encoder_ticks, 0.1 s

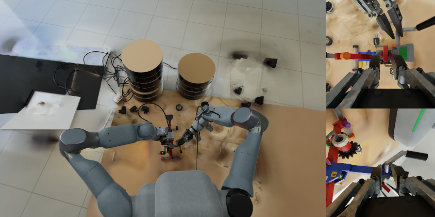R joints -149 -66 55 74 -81 -1 67, 334 -61 284, -51 69 -52, -72 -1 70, 20. L joints -26 -48 88 -112 -60 33 17, 358 -11 311, 2 -48 -87, -100 -1 -1, 19. Camera 66 52 1517, 40 -2 -92, -5 -100 0
353,1302,2679,2889,1123,2037,2809,20,1748,1507,3045,776,1367,2422,2244,19

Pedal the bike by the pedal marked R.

362,1310,2678,2884,1120,2036,2826,20,1748,1507,3044,776,1367,2422,2244,20
